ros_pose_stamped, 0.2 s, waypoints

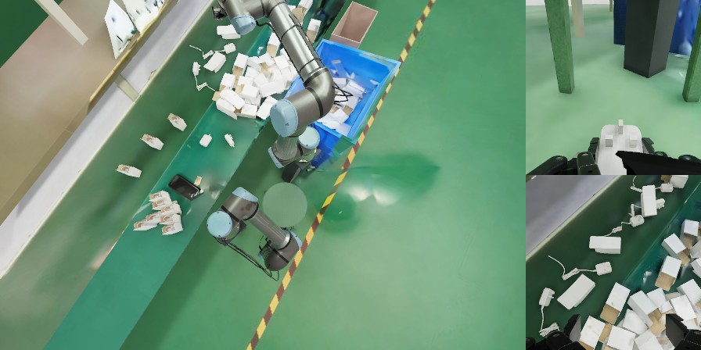R 588 -371 445, 32 -26 -91, -59 -80 3, 88. L -167 -18 -694, 63 -59 -50, -68 -73 0, 47. Camera -159 178 1349, 16 -16 -98, -71 -71 0
right_pose: {position: {x: 0.5879, y: -0.3711, z: 0.4451}, orientation: {x: 0.929, y: -0.303, z: 0.197, w: 0.078}}
right_gripper: {position: 0.0876}
left_pose: {position: {x: -0.1669, y: -0.0183, z: -0.6945}, orientation: {x: 0.807, y: -0.316, z: 0.464, w: 0.183}}
left_gripper: {position: 0.0470}

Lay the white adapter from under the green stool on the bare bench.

right_gripper: {position: 0.0872}
left_pose: {position: {x: -0.2041, y: 0.0363, z: -0.6413}, orientation: {x: 0.809, y: -0.302, z: 0.472, w: 0.178}}
left_gripper: {position: 0.0067}
